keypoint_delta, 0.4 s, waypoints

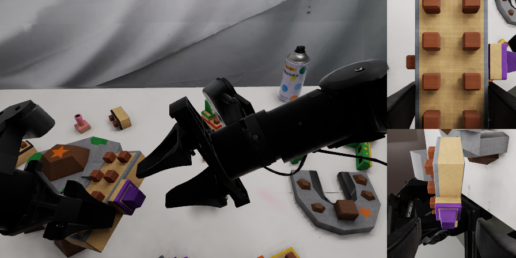R -49 253 182, -90 42 -13, 43 90 -8, 53. L -145 282 162, 52 81 26, 83 -41 -38, 63. Camera 471, -3 68 73, 100 5 0

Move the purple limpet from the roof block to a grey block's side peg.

R463517492498494499501503499 L500500500490505505509495496
